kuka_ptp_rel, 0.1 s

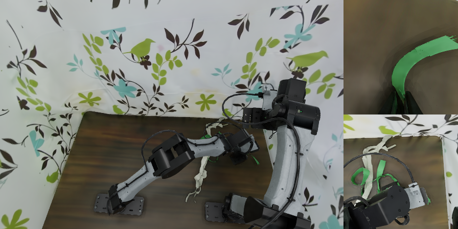R joints -13 76 99 -84 -5 -11, 269 -277 317, 48 -2 -88, -2 -100 1, 98. L joints -62 137 103 -18 11 4, 250 -311 24, 11 -61 -78, -95 -30 10, 10. Camera -110 17 898, 55 2 -84, 7 -100 2

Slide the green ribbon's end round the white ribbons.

L: PTP_REL {A1 -0.04, A2 -0.05, A3 -0.23, A4 0.34, A5 -0.14, A6 -0.13}
L: GRIP(0.0)
